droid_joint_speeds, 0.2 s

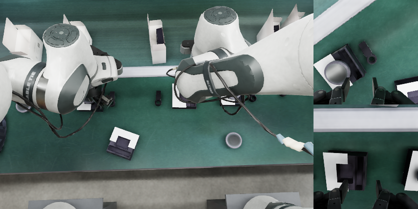R joints 10 14 13 -142 2 147 21, 397 -131 53, -16 1 -99, -1 -100 0, 54. L joints -5 4 -11 -154 2 153 16, 377 196 70, -7 2 -100, -57 -82 3, 45. Camera 120 11 852, 29 -1 -96, -3 -100 0

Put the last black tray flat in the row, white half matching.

[-0.13, -0.40, -0.04, -0.66, 0.06, 0.07, -0.52, 0.08, -0.27, -0.14, -0.25, -0.32, -0.06, 0.26, 1.56, 0.53]
